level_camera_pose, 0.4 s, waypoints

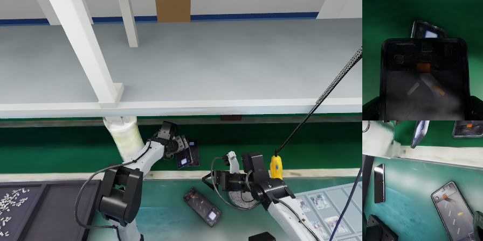R 115 644 275, -68 64 36, 73 64 25, 97. L -16 725 482, 39 80 46, 84 -51 18, 80. Camera 839, -1 74 68, 100 2 0
R529661319432564536573564525097 L496681370539580546584449518080

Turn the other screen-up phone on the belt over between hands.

R524676313452578540578517560098 L482696384502585553600498500064
